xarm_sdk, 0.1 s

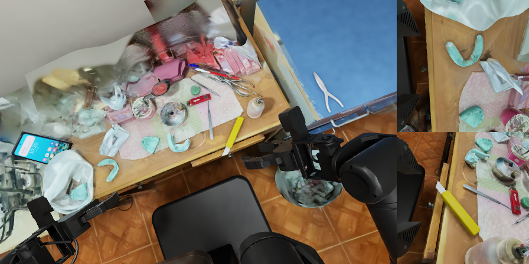R 205 -305 57, 29 56 -77, 22 -83 -52, 77. L 245 182 69, 30 -32 -90, -5 -95 32, 90. Camera 178 -237 769, 22 9 -97, -36 -92 -16
right.set_servo_cartesian([205.4, -305.3, 56.6, -146.1, -21.4, 1.2])
right.set_gripper_position(607)
left.set_servo_cartesian([245.2, 181.5, 68.7, 160.4, -17.6, 3.1])
left.set_gripper_position(709)

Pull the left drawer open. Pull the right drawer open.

right.set_servo_cartesian([200.4, -299.7, 44.2, -147.2, -20.6, 0.2])
right.set_gripper_position(497)
left.set_servo_cartesian([240.0, 178.4, 57.7, 160.1, -17.0, 3.7])
left.set_gripper_position(557)
